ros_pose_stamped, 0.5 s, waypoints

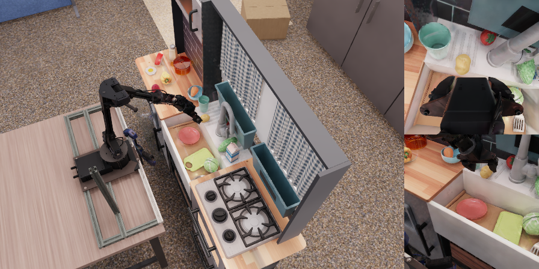R 344 30 71, 56 -14 -82, 14 -96 25, 53. Camera 27 -741 1214, 22 50 -84, 91 -42 -1
pose: {position: {x: 0.3437, y: 0.0302, z: 0.0709}, orientation: {x: 0.948, y: 0.103, z: 0.282, w: 0.103}}
gripper: {position: 0.0527}

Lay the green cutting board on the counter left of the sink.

pose: {position: {x: 0.3153, y: -0.0009, z: 0.0451}, orientation: {x: 0.979, y: 0.009, z: 0.131, w: 0.157}}
gripper: {position: 0.0400}
